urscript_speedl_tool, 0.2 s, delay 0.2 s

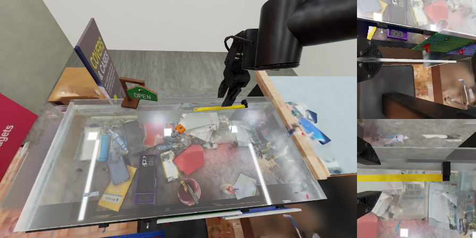R 221 420 345, 4 100 0, 11 -1 -99, 45. L -200 438 -175, 54 82 20, 7 19 -98, 5. Camera 656, 6 86 50, 100 -7 0

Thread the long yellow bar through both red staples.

speedl(in_tool([0.000, 0.000, 0.000, 0.00, 0.00, 0.00]), a=5) # right
rq_move(143) # right
speedl(in_tool([0.012, -0.030, 0.022, -0.12, 0.03, -0.09]), a=5) # left
rq_move(255) # left
